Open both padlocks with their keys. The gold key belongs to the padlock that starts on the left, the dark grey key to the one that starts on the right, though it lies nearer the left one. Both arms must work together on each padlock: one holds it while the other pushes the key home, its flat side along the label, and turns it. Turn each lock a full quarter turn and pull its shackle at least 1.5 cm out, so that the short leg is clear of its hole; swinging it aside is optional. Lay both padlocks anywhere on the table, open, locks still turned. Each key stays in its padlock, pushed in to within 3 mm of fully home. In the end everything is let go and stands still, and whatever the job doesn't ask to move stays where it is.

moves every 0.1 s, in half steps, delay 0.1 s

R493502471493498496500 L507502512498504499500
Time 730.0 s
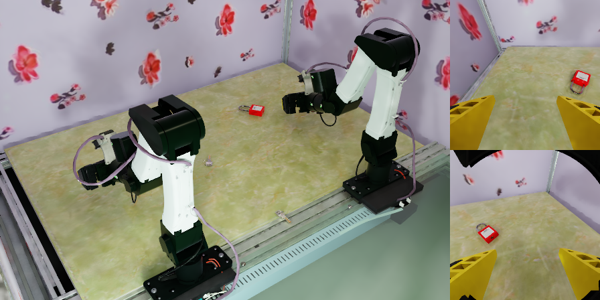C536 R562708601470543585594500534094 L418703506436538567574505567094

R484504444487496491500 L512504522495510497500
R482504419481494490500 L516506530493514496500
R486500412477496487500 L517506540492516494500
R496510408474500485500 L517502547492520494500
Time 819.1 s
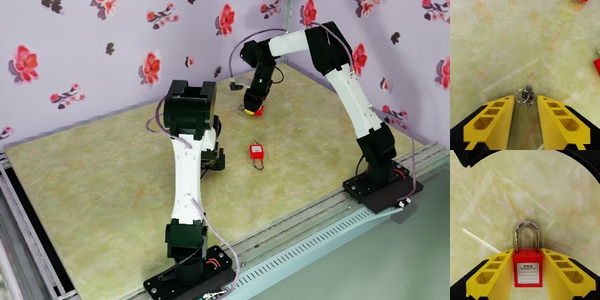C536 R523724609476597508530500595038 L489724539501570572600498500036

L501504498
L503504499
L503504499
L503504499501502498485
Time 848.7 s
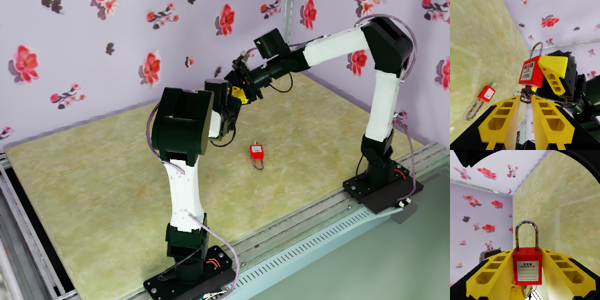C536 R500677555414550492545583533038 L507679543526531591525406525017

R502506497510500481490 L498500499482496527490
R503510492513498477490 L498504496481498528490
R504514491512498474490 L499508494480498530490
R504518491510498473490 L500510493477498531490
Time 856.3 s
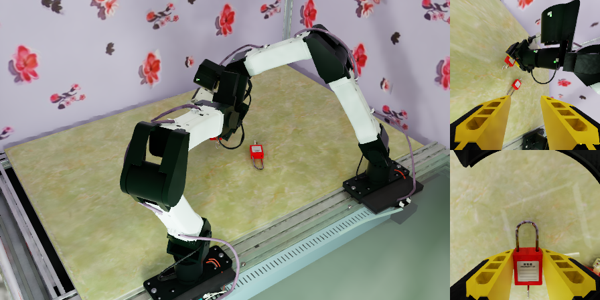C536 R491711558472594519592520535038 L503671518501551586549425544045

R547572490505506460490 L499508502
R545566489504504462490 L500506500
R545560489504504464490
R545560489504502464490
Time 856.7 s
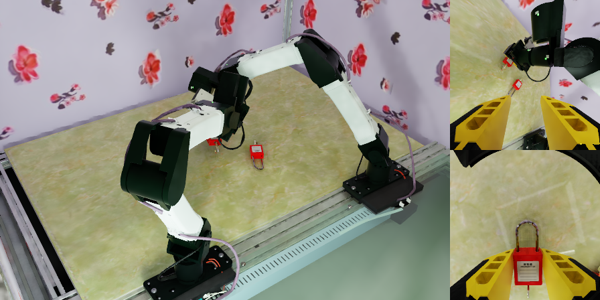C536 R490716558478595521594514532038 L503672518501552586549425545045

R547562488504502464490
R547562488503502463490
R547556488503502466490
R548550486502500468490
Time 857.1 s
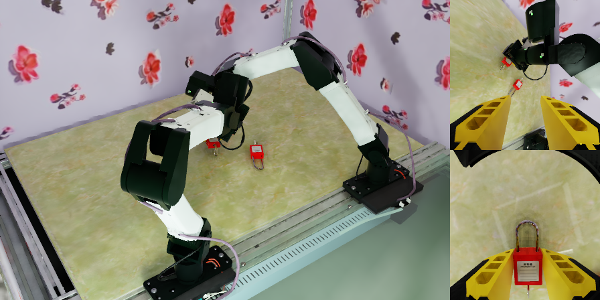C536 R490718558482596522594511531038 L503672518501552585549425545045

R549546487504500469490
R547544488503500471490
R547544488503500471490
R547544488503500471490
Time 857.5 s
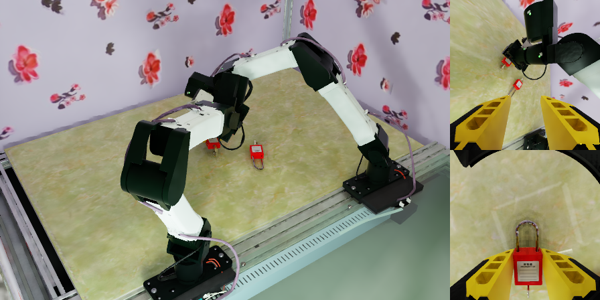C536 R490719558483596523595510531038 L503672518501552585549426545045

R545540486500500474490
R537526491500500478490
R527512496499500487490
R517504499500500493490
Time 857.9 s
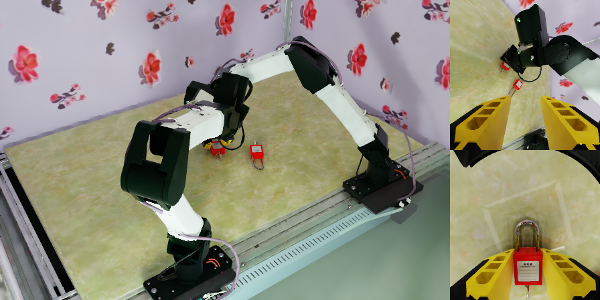C536 R494724557492597524595500531038 L503672518501552585549426545045

R510502499
R506502499
R506502499
R504502498
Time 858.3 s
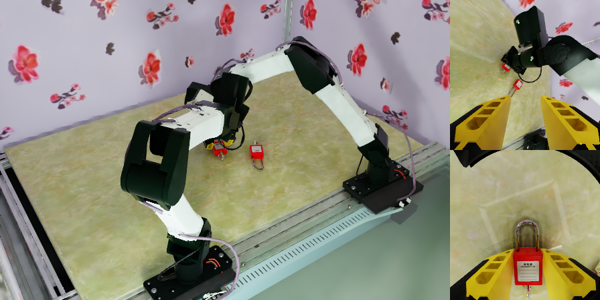C536 R495724557494597524595498531038 L503672518501552585549426545045

R504502498
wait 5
R501500498498500499514
R501500498498500499513
R501500498500500500512
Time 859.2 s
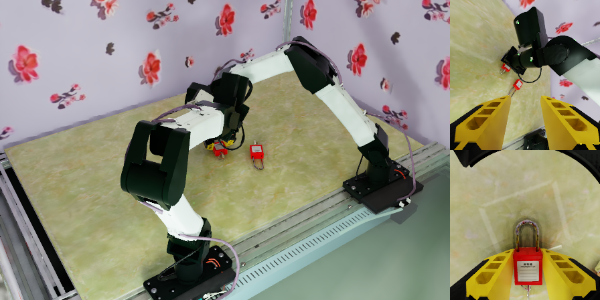C536 R495724557494597524595498531044 L503672518501552585549426545045

hold
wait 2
R490500529
R483500558499502502500
R481500554
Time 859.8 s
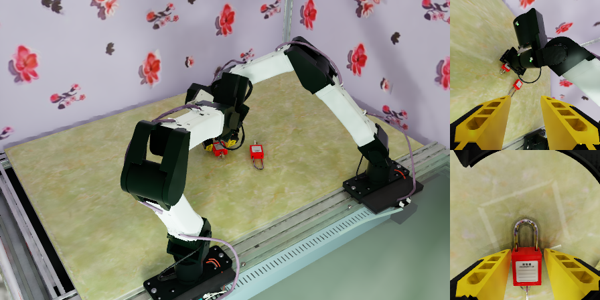C536 R495724557495597524595498531049 L503672518501552585549426545045

R484506549
R494514532
R492514516496496495500
R492512509497496498500
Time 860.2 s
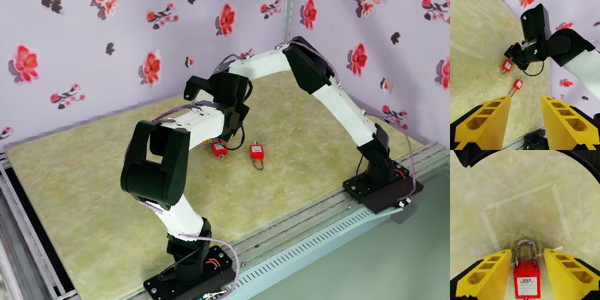C536 R494723564494597525596498529049 L503672518501552585549426545045

R494510508
R496510507
R496510507496498499472
R496510507497498501472
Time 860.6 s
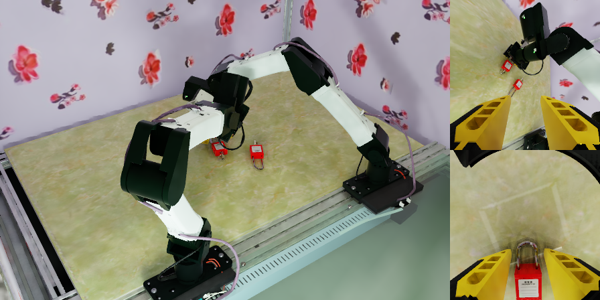C536 R493724564494597525595498530043 L503672518501552585549426545045

R496510507497498501485
R497508505497498501492
R496508502497500501492
R497508498497500501492
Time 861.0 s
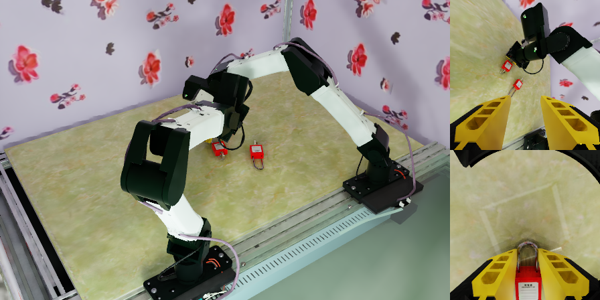C536 R493724565494597524595498531030 L503672518501552585549426545045

R495508504
R494508513
R491508521
R493508522
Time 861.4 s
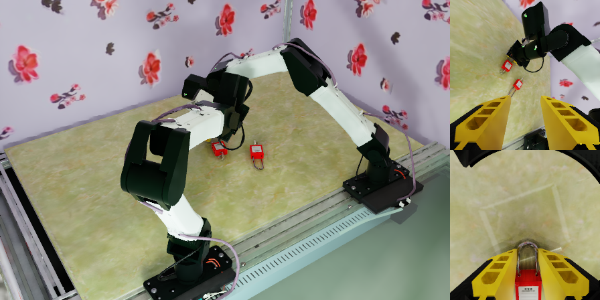C536 R492724567494597524595498531030 L503672518501552585549426545045

R495508516
R495506516
R496506517
R497506519
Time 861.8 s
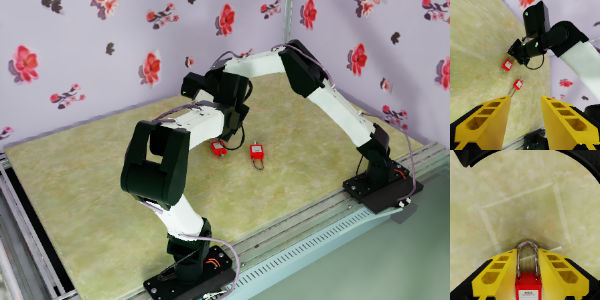C536 R491724569494597522595499532030 L503672518501552585549426545045

R500504519
R498504518
R499504516503502499517
R499502516503502499517
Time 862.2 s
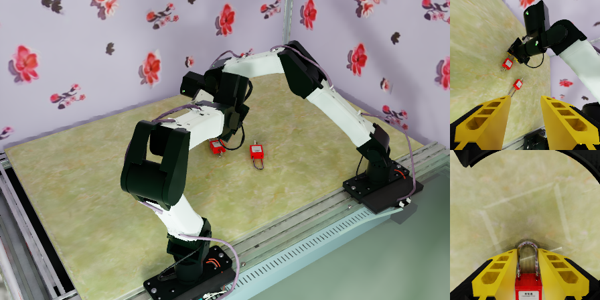C536 R490725570494597521595499532033 L503672518501552585549426545045

R500500514503502499511
R500500512
R502498508
R502494508
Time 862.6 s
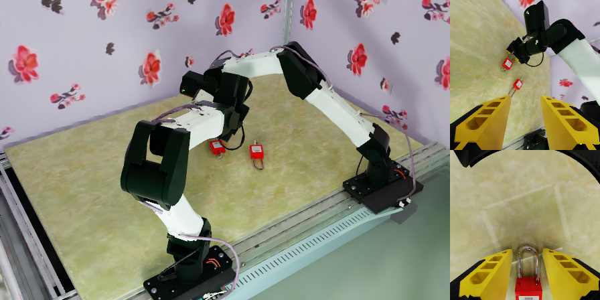C536 R490725572494597522595499531046 L503672518501552585549426545045

R503476509
R503458509
R503434507
R504414505
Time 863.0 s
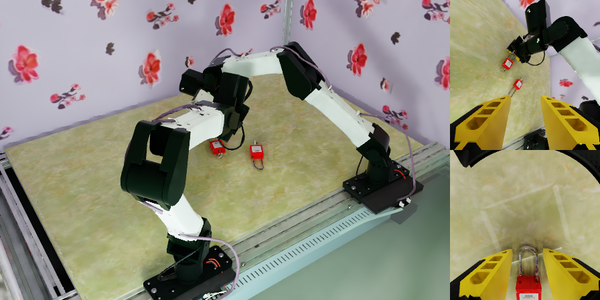C536 R489723572494597522595499531046 L503672518501552585549426545045

R506434502
R513462499
R518488498500500493500
R516492498
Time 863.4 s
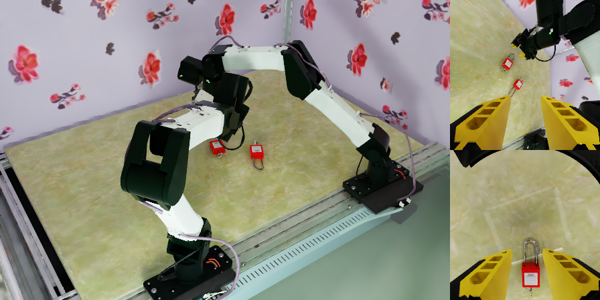C536 R488714573492597522595500531046 L503672518501552585549426545045

R510490499
R506490502
R505490503
R502490504
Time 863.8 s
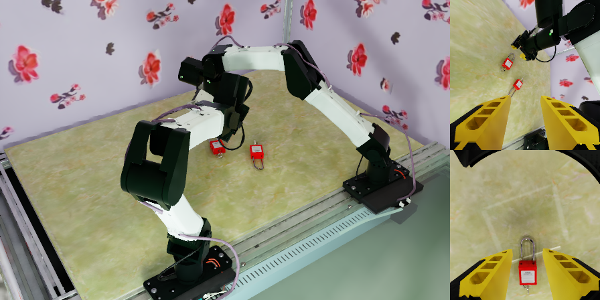C536 R490714572495598521595498531046 L503672518501552585549426545045

R501490503
R499490504
R499490504
R499490504
R499490504
R498492503
R498492503
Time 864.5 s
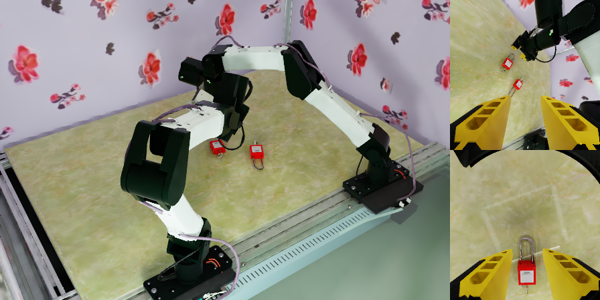C536 R490714573495598522595498531046 L503672518501552585549426545045

R499492502
R497492501
R497492501
R497492501
R497492501
R497492501
R497494501
R497494501
R498494499
R498494499
R499494502
R498494499
R498494499
R500494500
R500496500
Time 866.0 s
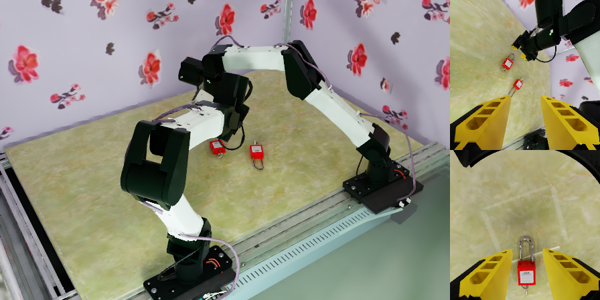C536 R490714573495597522595498531046 L503672518501552585549426545045

R500498500
hold
R500506500
R501508498
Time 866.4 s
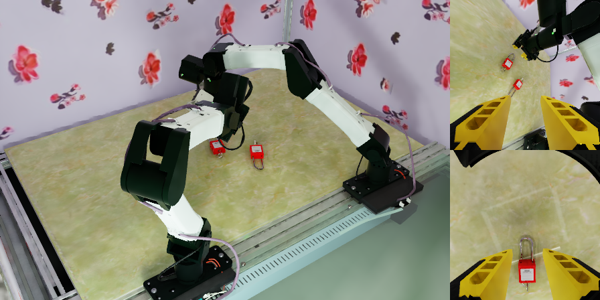C536 R490713573494597523595498531046 L503672518501552585549426545045

R501508498
R501508498
R503508499
R503508499
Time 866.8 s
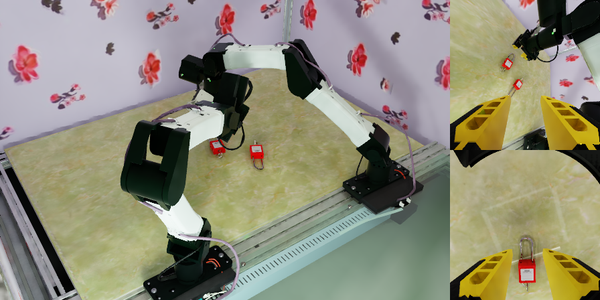C536 R490713573494597523595498531046 L503672518501552585549426545045

R503506499
R503506499
R503506499
R501506498
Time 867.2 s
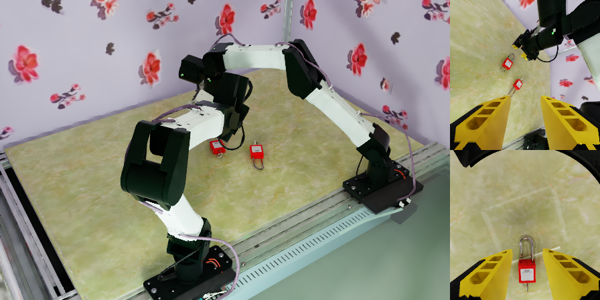C536 R490713573494597523595498531046 L503672518501552585549426545045

R501506498
R500506500
R500506500
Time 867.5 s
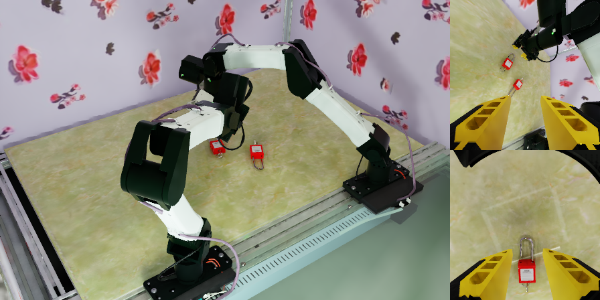C536 R490713573494597523595498531046 L503672518501552585549426545045

done
